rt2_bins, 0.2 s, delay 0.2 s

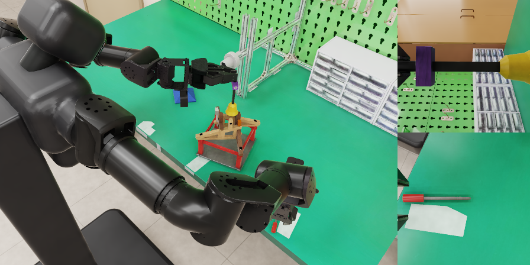R 375 -514 86, 24 11 -97, 41 -91 0, 34. L 533 -153 357, 75 -66 -9, 66 75 0, 13. Camera -202 -740 1057, 49 49 -72, 72 -70 1

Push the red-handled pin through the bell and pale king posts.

0 130 129 114 128 128 128 175 128 128 128 128 128 128 255
